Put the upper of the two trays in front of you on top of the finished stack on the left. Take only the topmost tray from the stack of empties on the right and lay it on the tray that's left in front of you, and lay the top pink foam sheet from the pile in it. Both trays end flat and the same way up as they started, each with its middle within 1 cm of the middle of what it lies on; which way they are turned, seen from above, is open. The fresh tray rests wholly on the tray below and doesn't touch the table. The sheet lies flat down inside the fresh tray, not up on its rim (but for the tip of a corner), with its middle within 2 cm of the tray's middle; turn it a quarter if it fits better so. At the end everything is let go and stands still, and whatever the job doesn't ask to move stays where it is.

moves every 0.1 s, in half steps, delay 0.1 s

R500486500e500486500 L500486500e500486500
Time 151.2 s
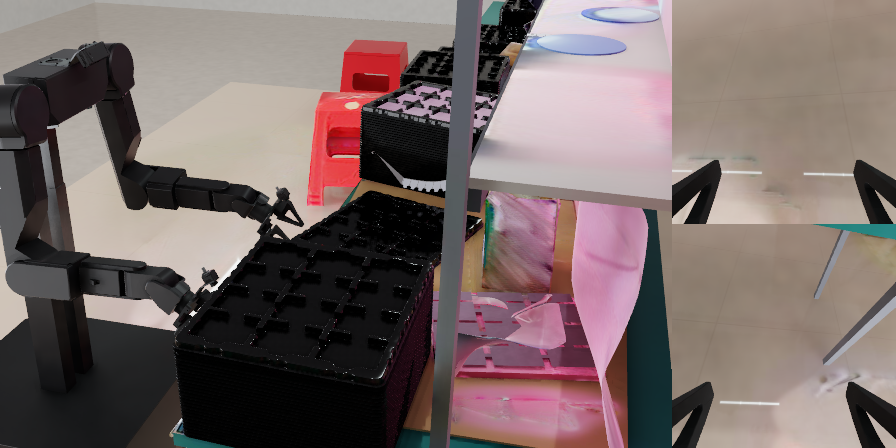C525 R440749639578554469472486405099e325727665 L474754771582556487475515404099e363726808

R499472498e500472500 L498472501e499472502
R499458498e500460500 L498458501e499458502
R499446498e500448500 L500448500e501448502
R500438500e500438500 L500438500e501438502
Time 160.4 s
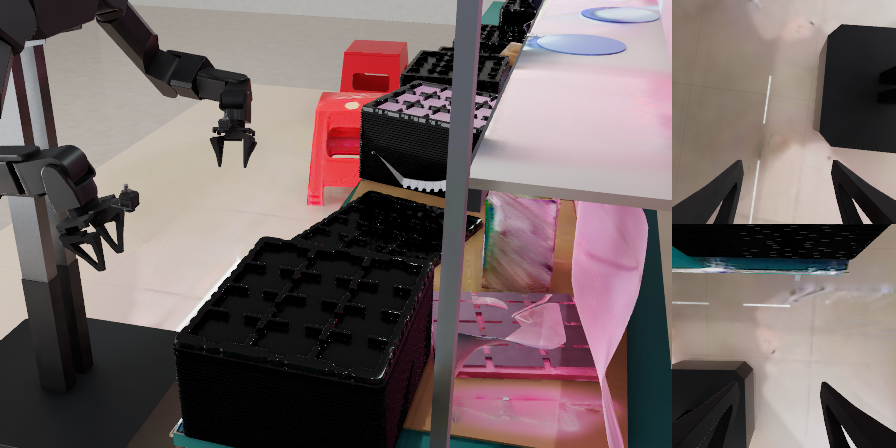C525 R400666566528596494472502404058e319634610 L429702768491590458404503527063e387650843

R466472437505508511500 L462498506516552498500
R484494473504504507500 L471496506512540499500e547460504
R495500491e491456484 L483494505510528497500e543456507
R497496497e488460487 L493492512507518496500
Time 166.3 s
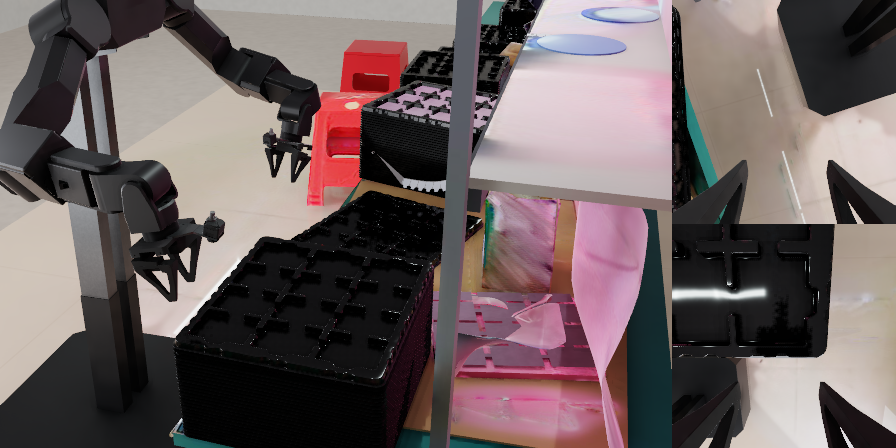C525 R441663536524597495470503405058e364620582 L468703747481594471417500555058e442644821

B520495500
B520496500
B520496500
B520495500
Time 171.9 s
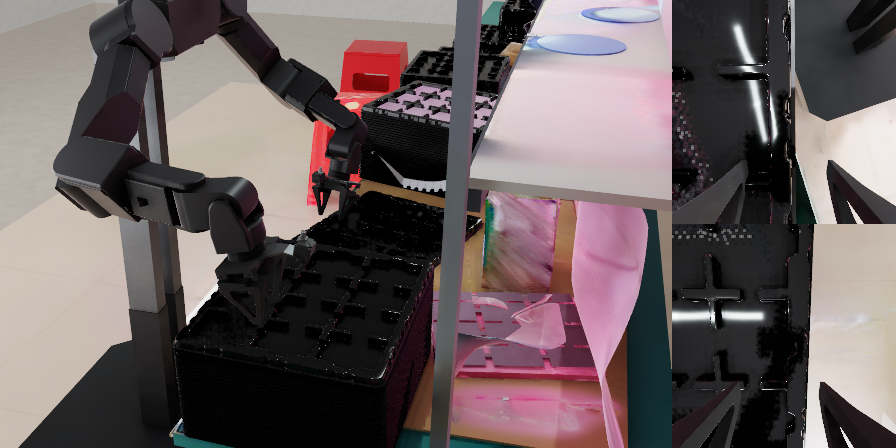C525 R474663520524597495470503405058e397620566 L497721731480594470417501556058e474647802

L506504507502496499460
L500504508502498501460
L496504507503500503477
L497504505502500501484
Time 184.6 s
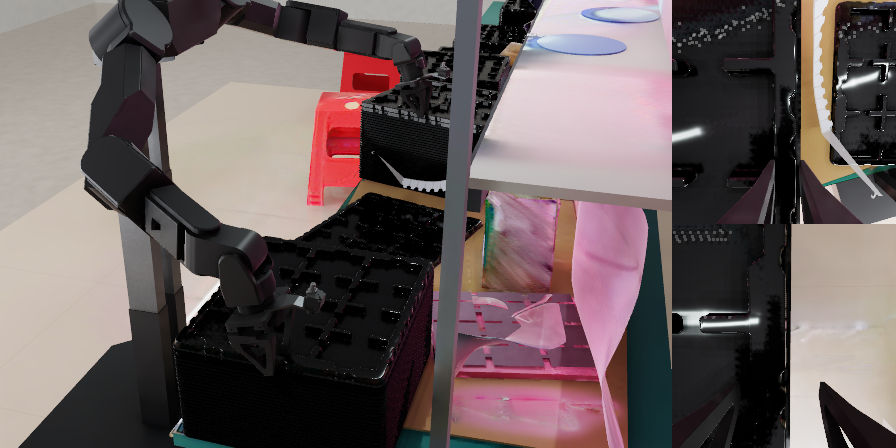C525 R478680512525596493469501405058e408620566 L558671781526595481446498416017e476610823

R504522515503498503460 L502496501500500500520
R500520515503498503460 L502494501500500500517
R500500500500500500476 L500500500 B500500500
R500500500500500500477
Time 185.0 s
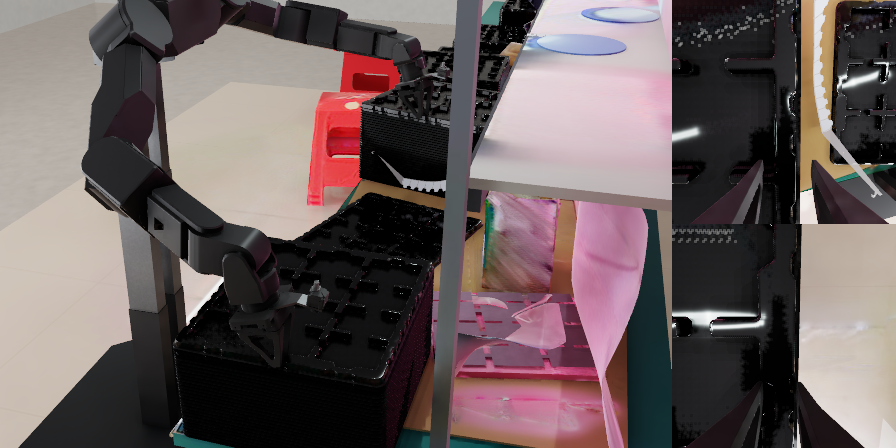C525 R479680514525597494470502405025e408620566 L558671781526595481446498416035e476610823

R500500500500500500477
R500500500500500500476
hold
R499486502 L499480502
R499474504501500502490 L497460503
R498452509 L485436512499500498509
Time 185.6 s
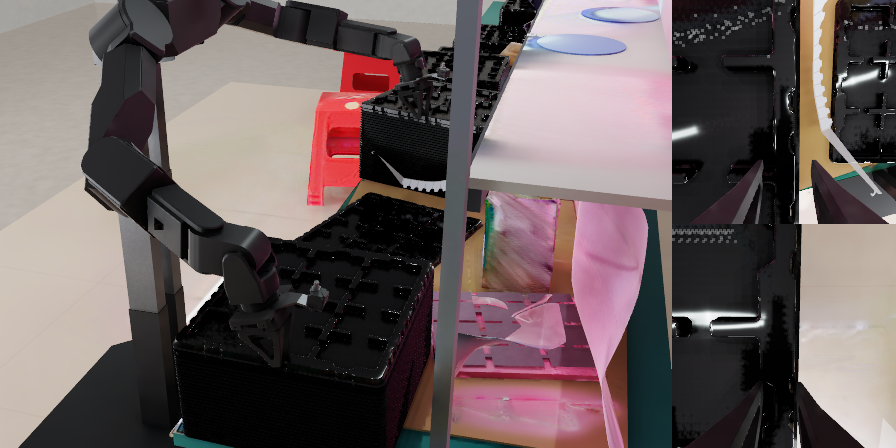C525 R479680514524597494469502405025e407620566 L556671781524595481446497416035e474608825

R499434511500498500490 L472416528499500496509
R500430506 L453414554500500494528
R504434505496498495490 L435428567500500494524
R501456504 L433458564504502499527
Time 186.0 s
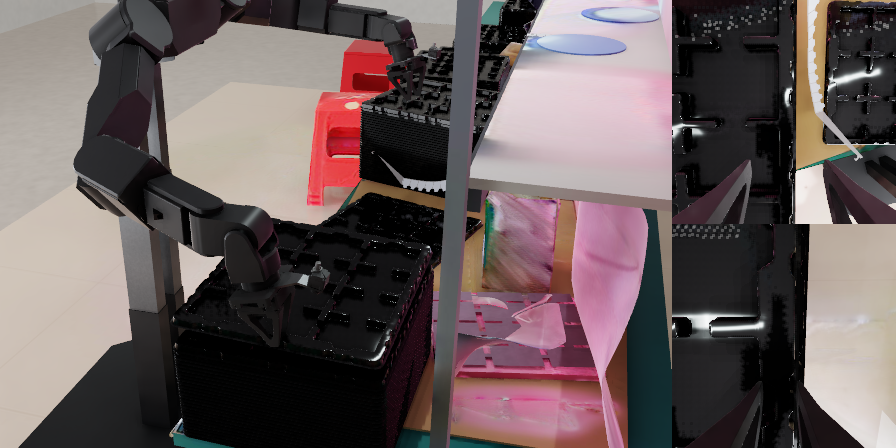C525 R478671517522597495469502405025e405619566 L547658790526594479447496416064e466598830

R500476500e485474492 L449468549504502499516
R499484496e490474492 L478480516499502498509
R492484492 L490490501
R501480496 L501492496
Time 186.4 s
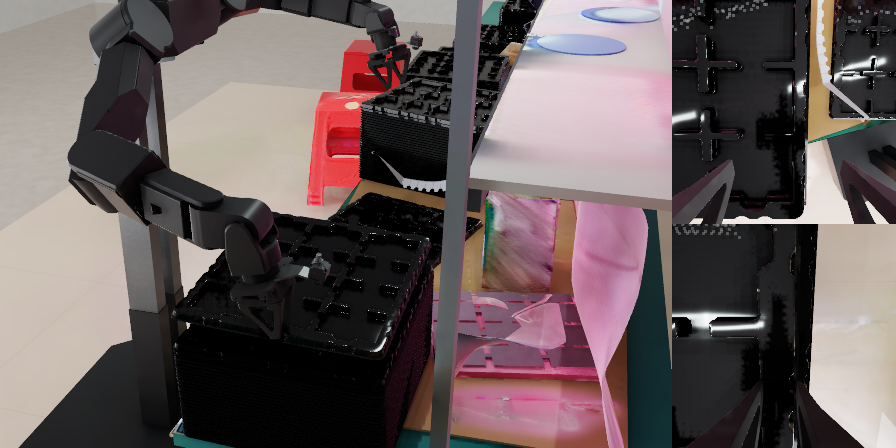C525 R479671518522597496471503404025e404617565 L541655797526595481447498415079e458588834

R503480495 L500492494
R503480495 L501492496
R503480495 L501492496
R503480495 L501492496
R503480495 L501494496
R503480495 L501494496
R503480495 L501494498
R503480495 L501494498
R503484497 L501494498
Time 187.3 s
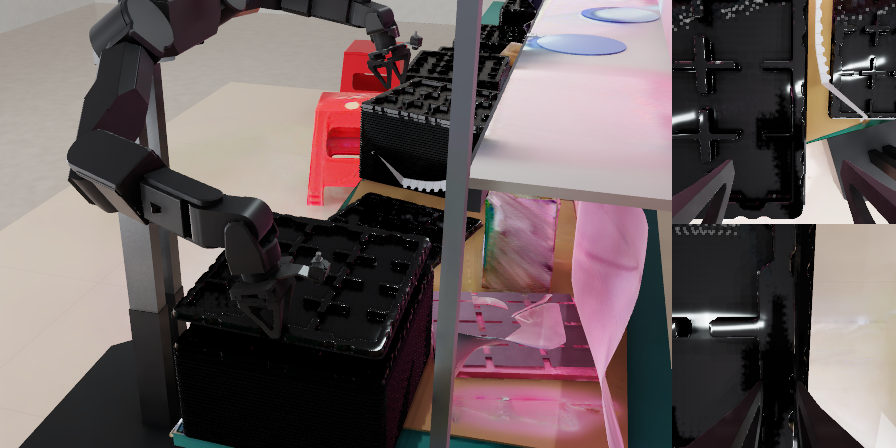C525 R478669518523597495471502404025e403617565 L541655797526595481446498416079e458588834

R502490499 L501494498
R502494499 L501494498
R502494499 L501494498
R499494498 L501494498
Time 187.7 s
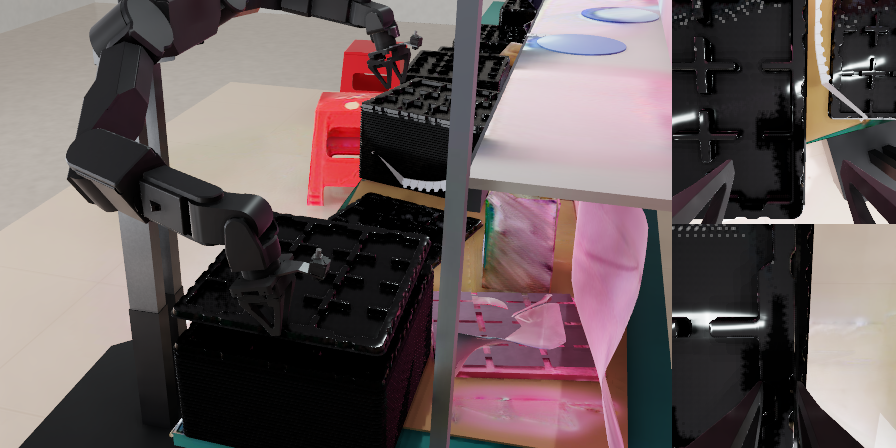C525 R479669518523597495471502404024e403616565 L541654797526595481446498416079e458588834

R499494498 L502496499
R501494498
R501494498
R501494498
R499496498
R499496498
R499496498
hold
R507498535
R517498570
R525504617498490499490
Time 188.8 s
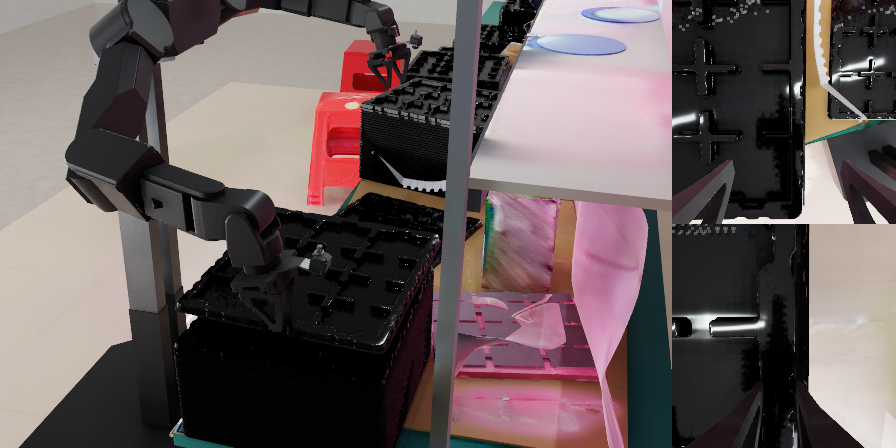C525 R480667522523597493467501406024e401617565 L541654796526595481446498416079e458588834

R531510637499490498490e468510504
R538504649499486498490e482506503
R531502645497486503490
R531504647498488501490
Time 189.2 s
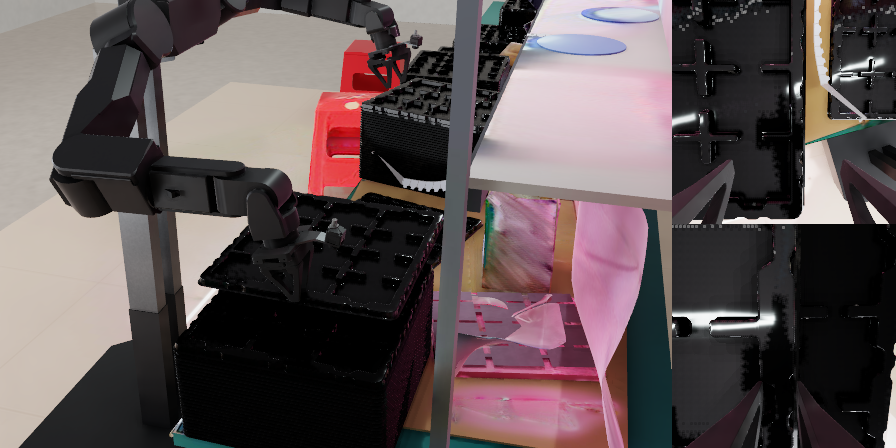C525 R486666546524597493468501405024e398620566 L541654796526595481446498416079e458588834

R533516655500488500490
R534520663504488499490e536524509
R532514659504488499490e546516508
R530504649501488502490
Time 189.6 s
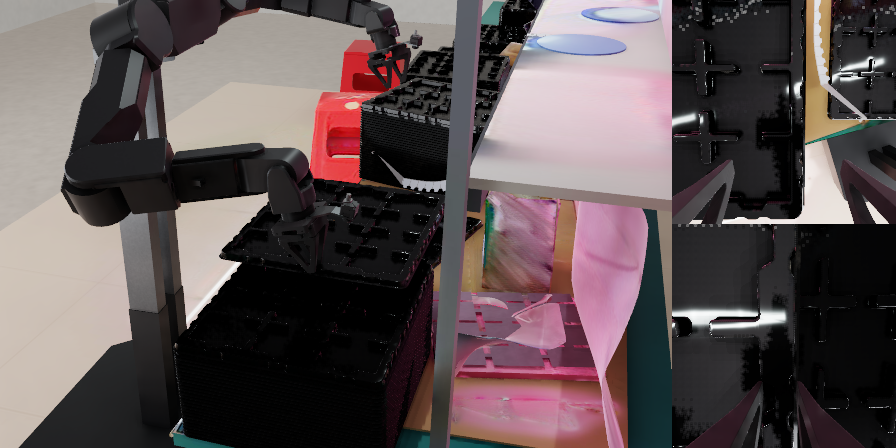C525 R490671573521597493470500405024e404626569 L541654796526595481446498416079e458588834

R544492648500490494490
R542504656503488495490
R535512652504490499490e588526528
R533524644503494497490e591518531
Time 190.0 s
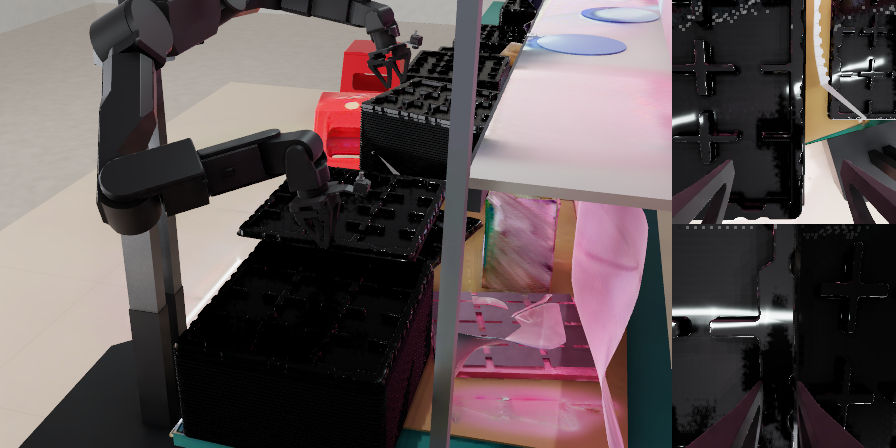C525 R498671599523597493470500405024e417633574 L541654796526595481446498416079e458588834

R530534635499494498490
R524556636502496501490
R521568639505498503490e588544565
R523568624501502502490e585536570
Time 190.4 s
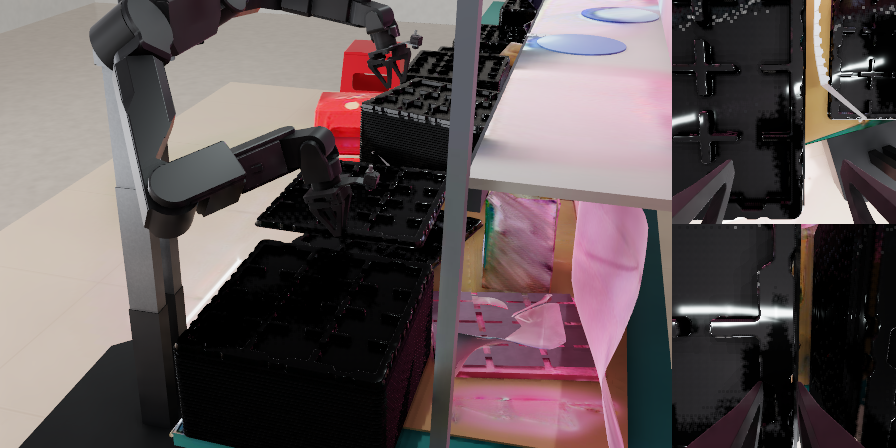C525 R503680624524597494469501405024e434640583 L541654796526595481446498416079e458588834

R526568613498502501490
R526570619501504502490
R520576621501506504490e570540597
R513584619500508506490e561538604
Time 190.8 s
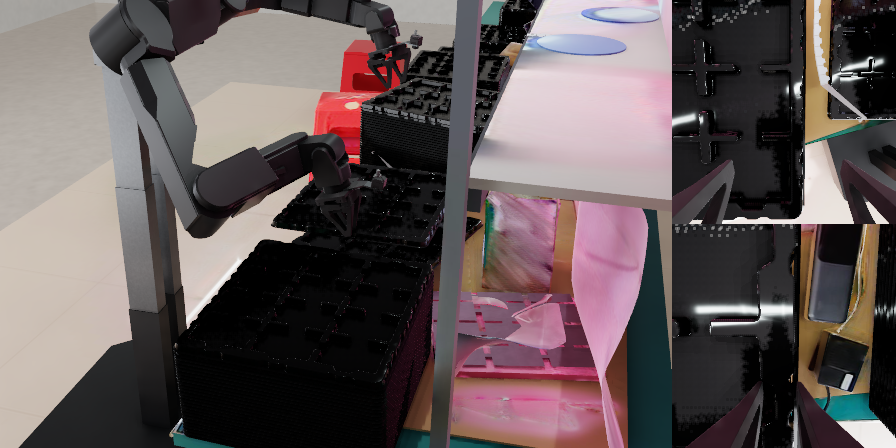C525 R509692646527596492465502406024e448648600 L541654796526595481446498416079e458588834

R507584612498510507490
R509582603499520502490
R488598601502528506490
R477594577500526508490
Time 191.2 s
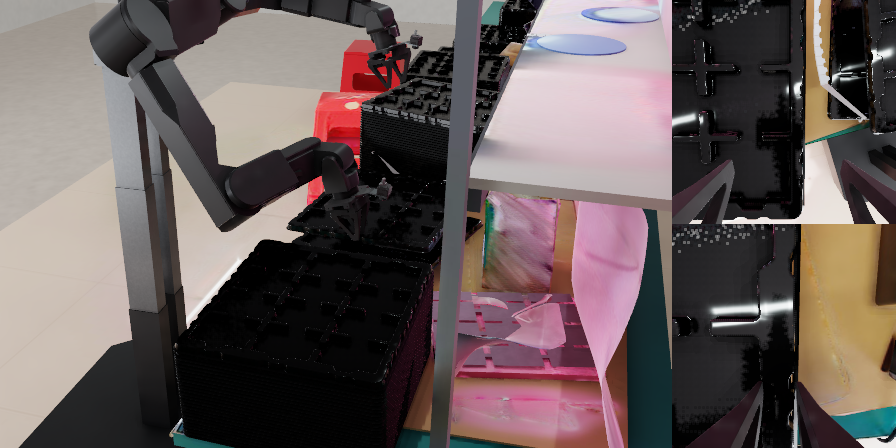C525 R512706667526596487454501411024e455656620 L541654796526595481446498416079e458588834

R479572553502522508490
R489536522501514504490
R491516506502508506490
R495506503
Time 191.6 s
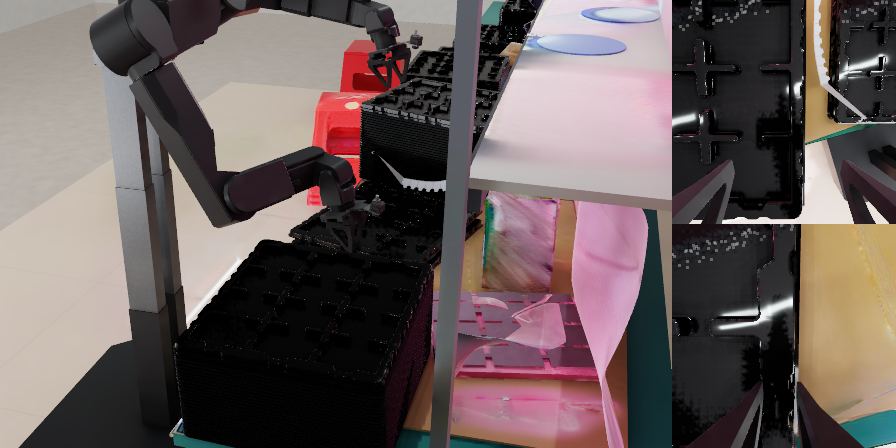C525 R510715673522597486446500416024e452663632 L541654796526595481446498416079e458588834

R495506505
R496504507
R496504507
R496504507
R496504507
R498502507
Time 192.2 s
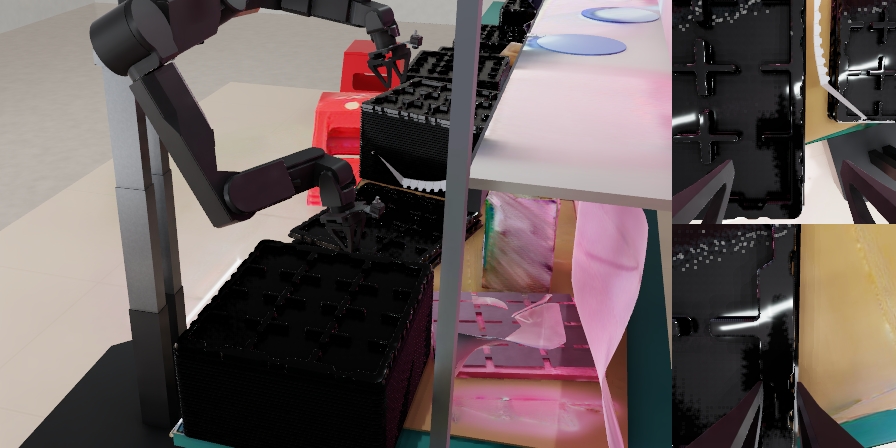C525 R510715673521597486445500416024e452663632 L541654796526595481446498416079e458588834

R499500504
hold
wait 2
R499510502
R501520504
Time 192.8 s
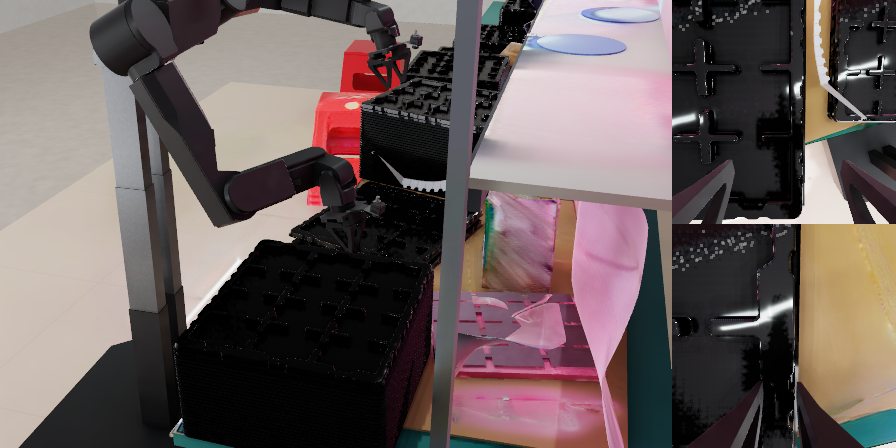C525 R511715673522596485445500417024e452664633 L541654796526595481446498416079e458588834

R495528503
R490530503
R490526503e474520517
R491520505e476518519
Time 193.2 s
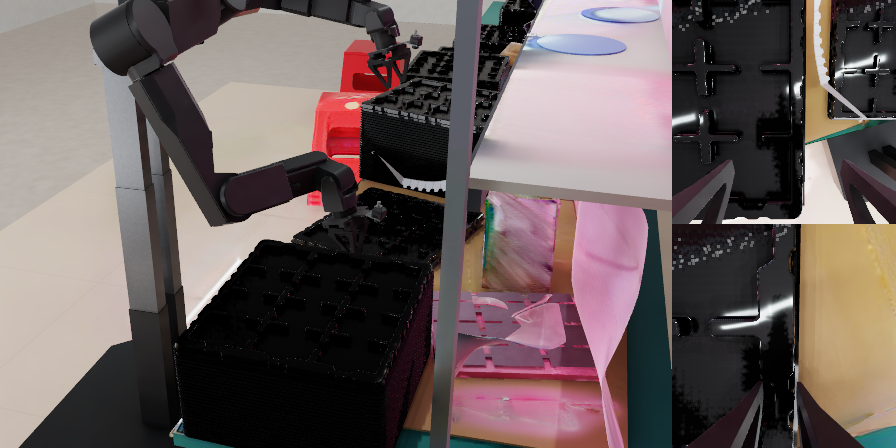C525 R512719672523596485445500416024e449666636 L541654796526595481446498416079e458588834

R489514507
R492508502
R498500499500500500520
R496500501500500500520
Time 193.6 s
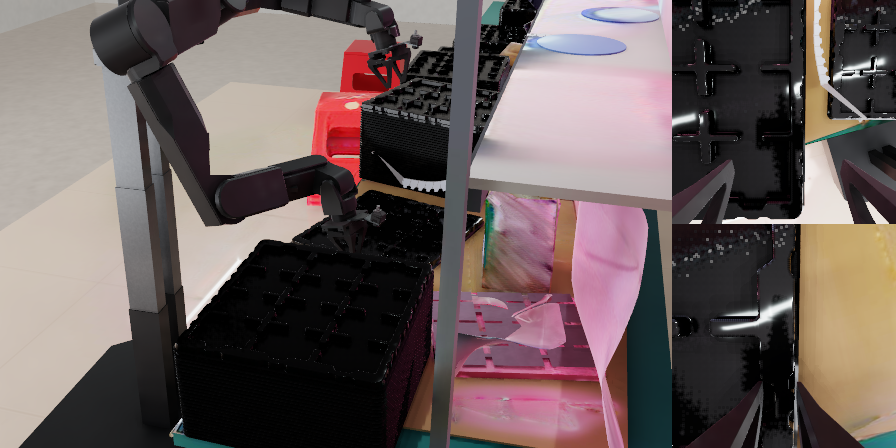C525 R511721673522596485445500417025e447668637 L541654796526595481446498416079e458588834

R496498501501500502518
R495496503
R498478501
R500462500e511490487
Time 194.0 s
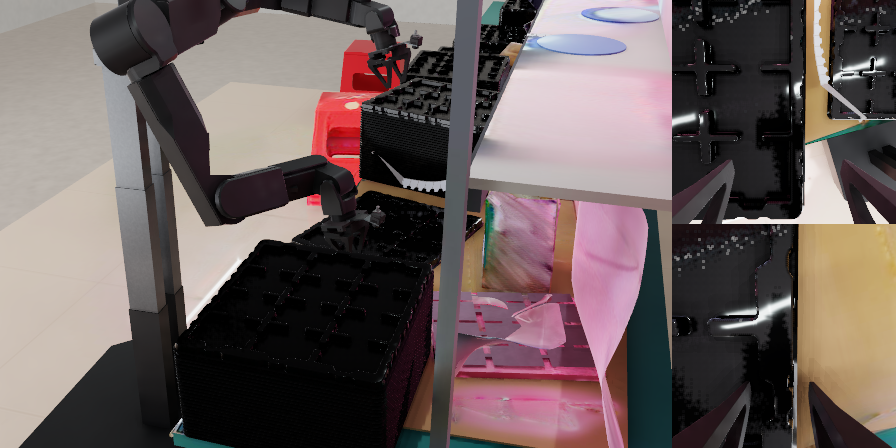C525 R508721674518597486443499418043e448667637 L541654796526595481446498416079e458588834

R521436492498492494500e526476474
R533426485500494494500
R560434461496482486500
R579448446495470483500
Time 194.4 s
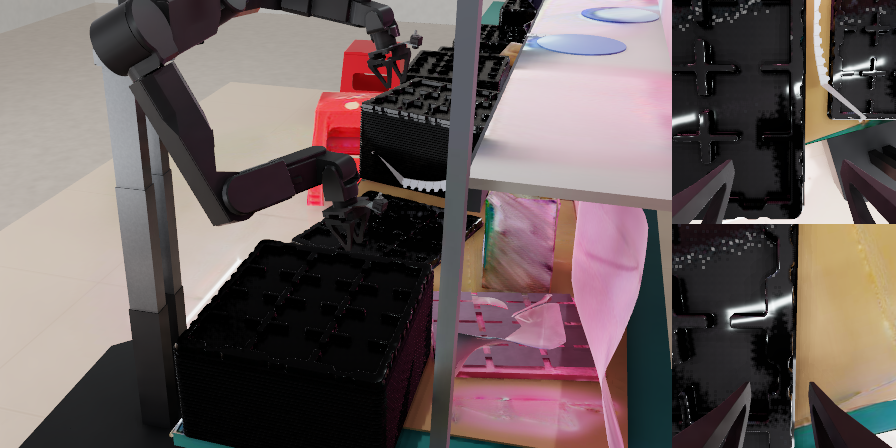C525 R515709672524596486450500413043e451663632 L541654796526595481446498416079e458588834

R582476426497466482500
R597486408494462479500
R599492399493462481496
R602496394491462482500
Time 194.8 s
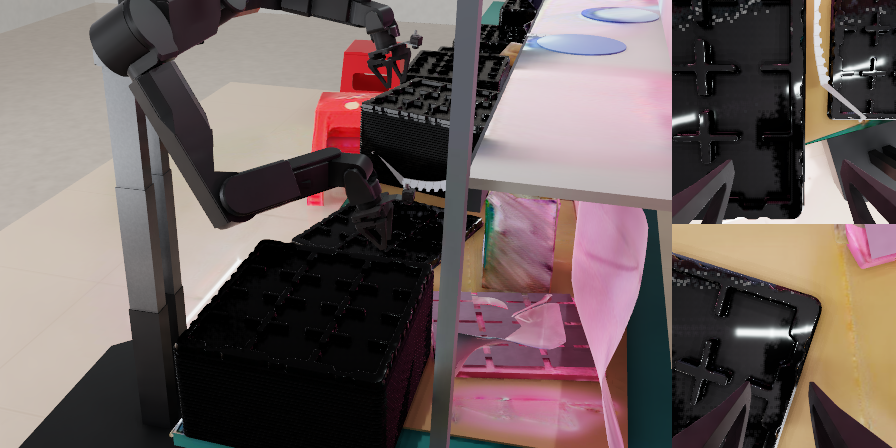C525 R533706661540591496481504402042e453658621 L541654796526595481446498416079e458588834

R597498391491466482500
R592502388491468484500
R572504406493476489500
R552504418492486494500
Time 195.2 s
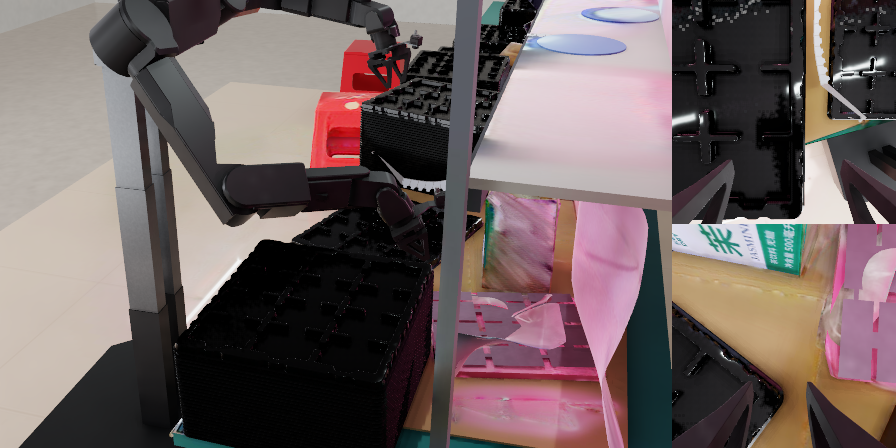C525 R552706646553585506510501400039e457650612 L541654796526595481446498416079e458588834

R524504452498494499500
R506504469
R500502484
R499500488
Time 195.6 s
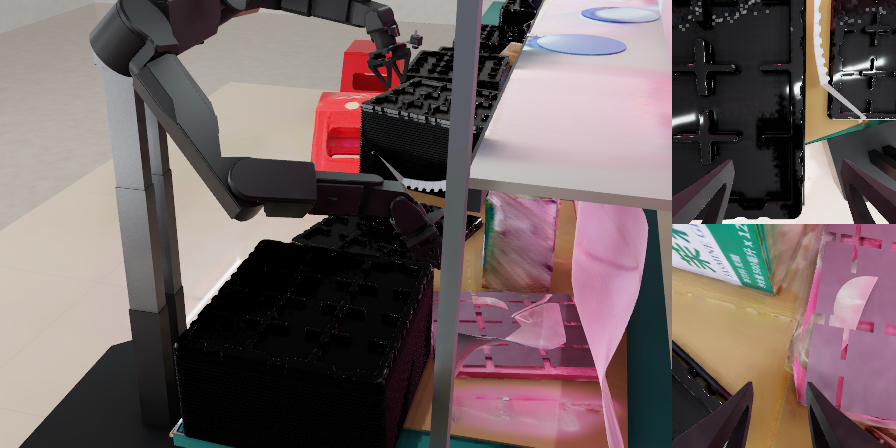C525 R555707641553585507513500401039e460646610 L541654796526595481446498416079e458588834

R499498488
R499498488
R499498490
R499498488
R499498490
R499498490
R499498488
R499498490
R499498488
R499498490 B505500500
R499498490 B510500500
R499498490 B514499500
R499498490 B518499500
R499498490 B519499500
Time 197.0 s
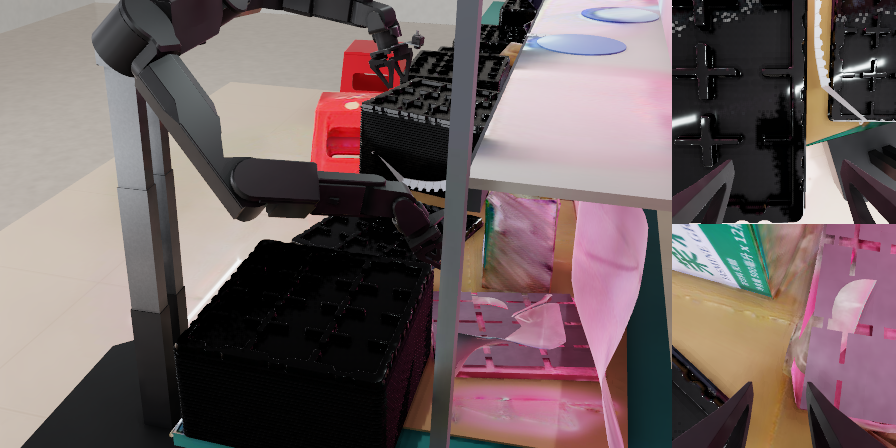C525 R557707641553585507513500401039e462646609 L543654796526595481446498416079e461588834

R501498487 B520499500
R502498491 B520499500
R503496495 B520499500
R502496499 B520498500
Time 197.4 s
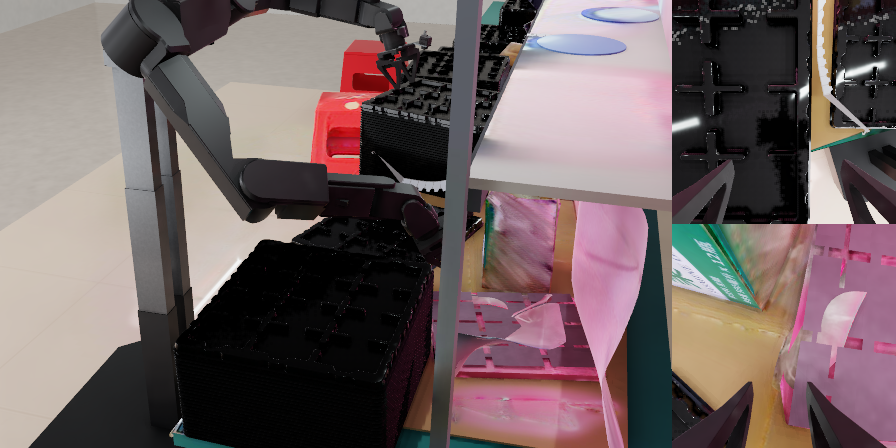C525 R562707638553585507512500401039e466646607 L548654795526595481446498416079e465588832

B520498500
B520498500
B520498500
B519498500
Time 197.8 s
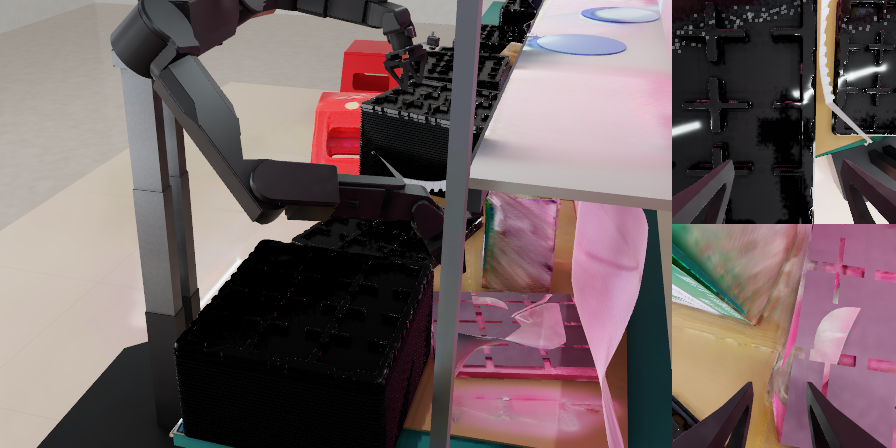C525 R567707636553585507512500401039e471646606 L553654793526595481446498416079e470588831

B519498500
B519498500
B520498500
B520498500
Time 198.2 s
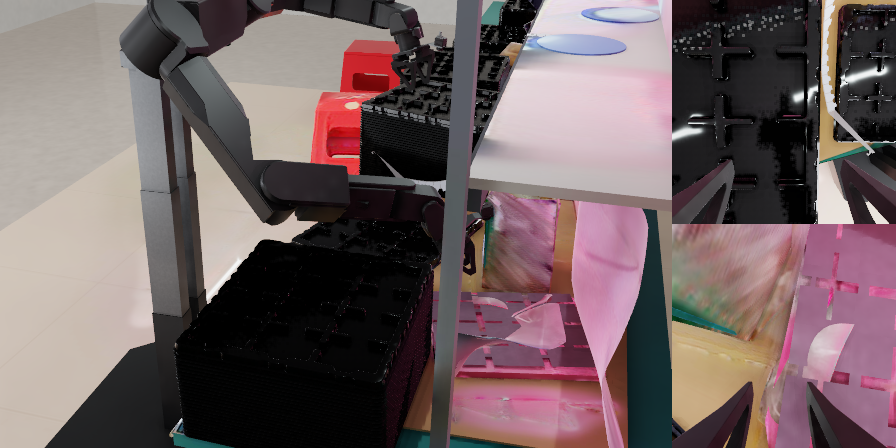C525 R571706635553585507512500401039e476646604 L557654792526595481446498416079e475588830

B520498500
B520498500
B520498500
B520498500
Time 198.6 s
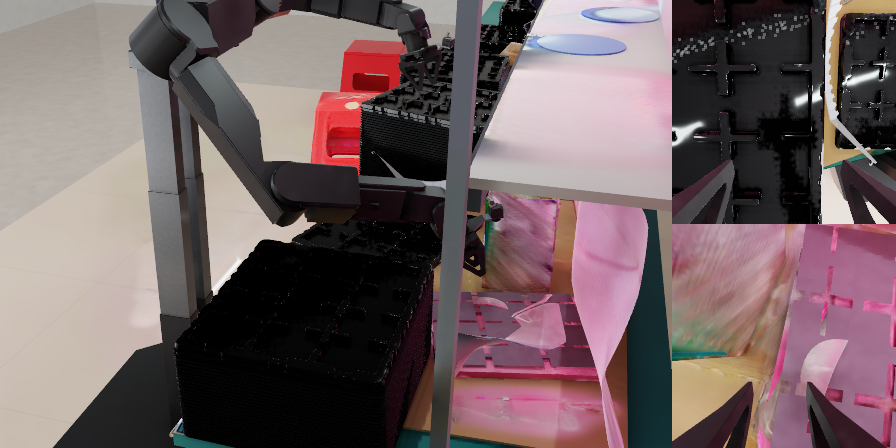C525 R576707633553585507512500401039e481646603 L562654790526595481446498416079e479588828

B519498500
B519498500
B519498500
B515498500
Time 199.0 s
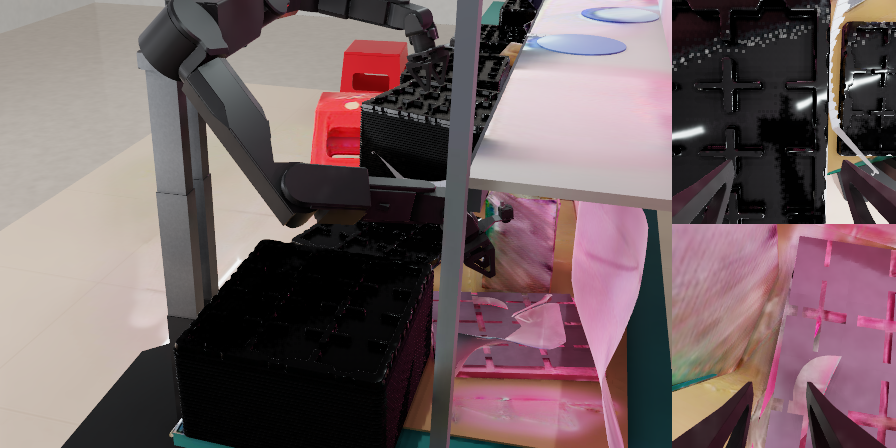C525 R581706632553585507512500401039e485646601 L567654789526595481446498416079e484588827

B510498500
B506498500
hold
hold
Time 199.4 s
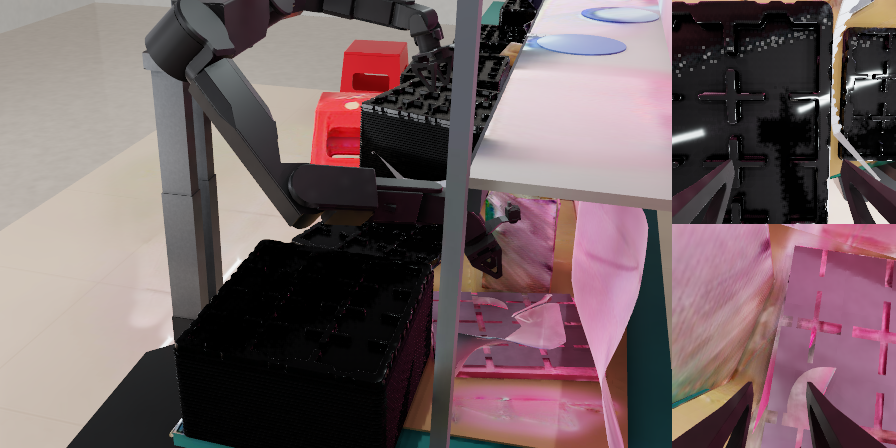C525 R583706631553585507512500401039e488646601 L569654788526595481446498416079e486588826

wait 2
R509528504
R521558507498498499500
R517572510
R512568515
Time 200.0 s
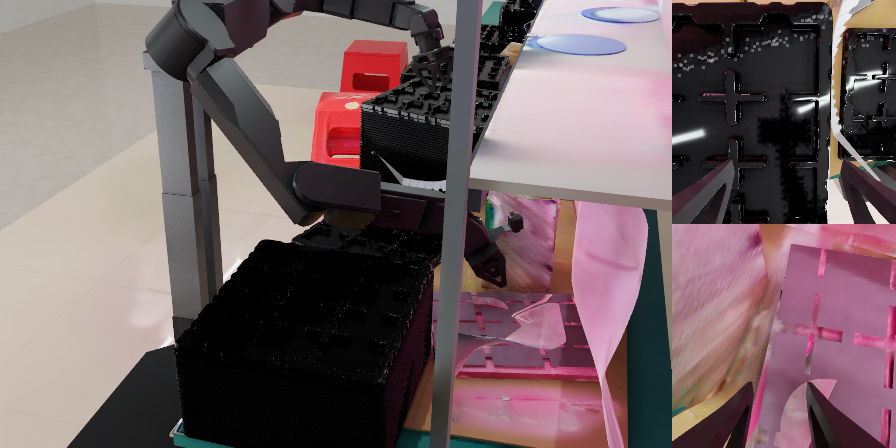C525 R586715631554584507513499401039e490646604 L569654788526595481446498416079e486588826

R505546505
R501530496
R500512500
R496512501
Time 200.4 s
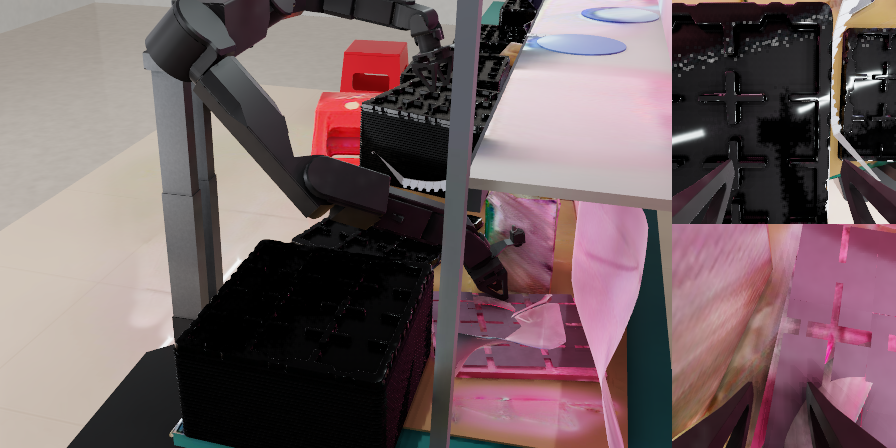C525 R588720632554584507513499401039e494645610 L569654788526595481446498416079e486588826

R493510506
R493510506
R493510506
R493510506
R493510506
R493510506
R495506505
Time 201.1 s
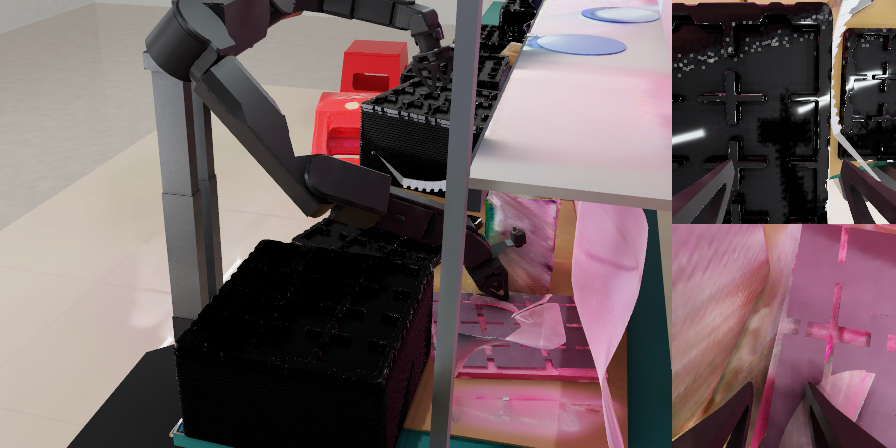C525 R588720631554584507513499401039e494645610 L569654788526595481446498416079e486588826

R497504505
R499502504
R499502504
R499502504
R497502505
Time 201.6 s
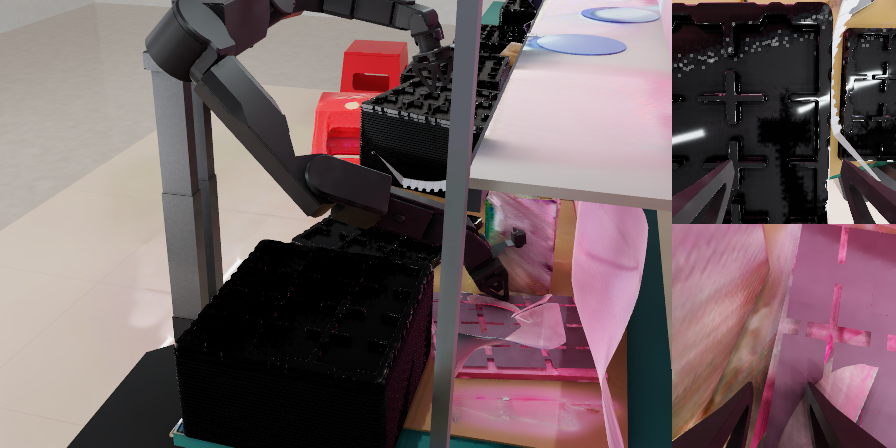C525 R588720631554584506513499401039e494645610 L569654788526595481446498416079e486588826

R499502504
R499502504
R499500504
hold
R499500504
R497500505
R497500505500498500461
R497500505500498500461
R497502505500498500476
R495504503501498502492
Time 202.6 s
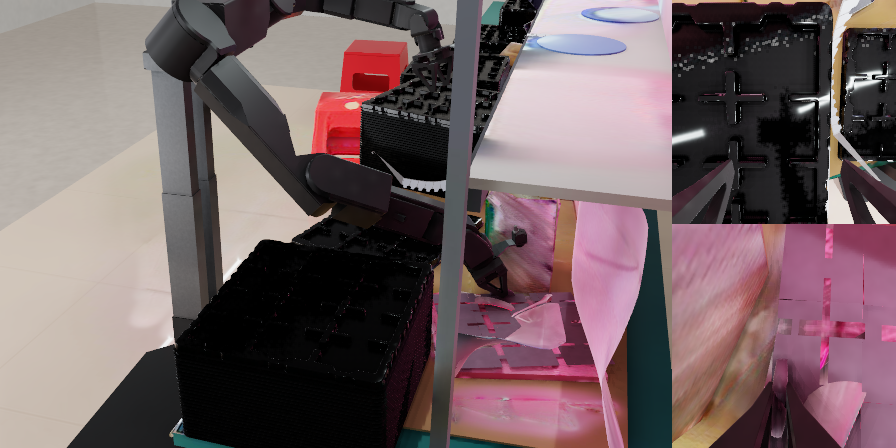C525 R588720631555584506513499401009e495645610 L569654788526595481446498416079e486588826

R495506503501498502492
R495506503501498502492
R495506503
R495506503
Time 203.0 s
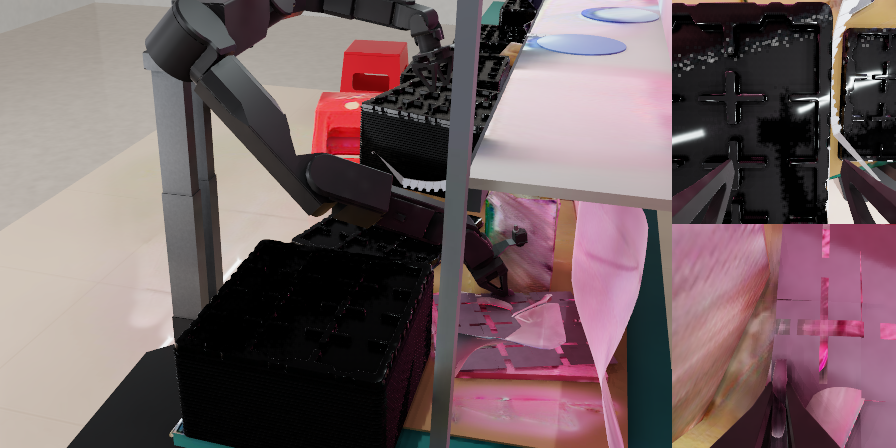C525 R588720631554584507513499401009e495645610 L569654788526595481446498416079e486588826

R494506502
R495506503
R492488502
R492468500
R486434495
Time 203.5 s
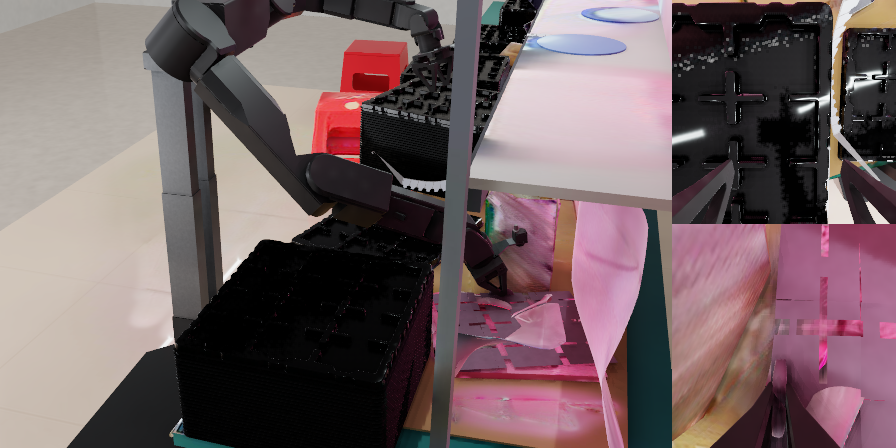C525 R587718632552585506513499401008e493644608 L569654788526595481446498416079e486588826

R482408488
R475382490504500491493
R470366496504504491493
R459362509506506490493
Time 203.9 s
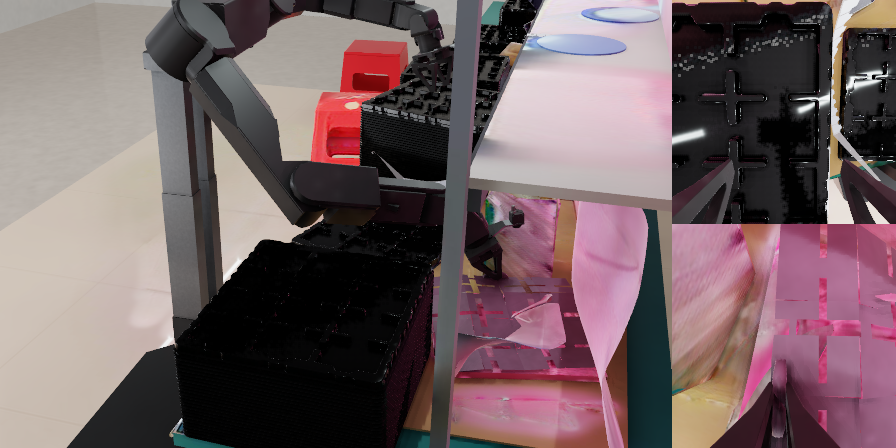C525 R581701625550586502509497400008e486644597 L569654788526595481446498416079e486588826

R452362515506508490493e454508459
R441368520499502490493e457506464
R434374526497500490493
R429378529490492492493
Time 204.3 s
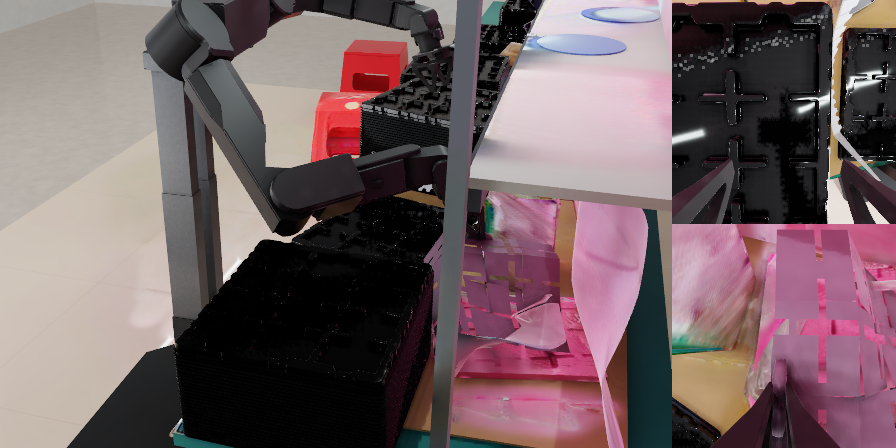C525 R569679625550586496500495400008e480643589 L569654788526595481446498416079e486588826

R427380536486484493493
R423388544483476492493
R427380545482470488493e510428452
R423396546480466489493e516412450
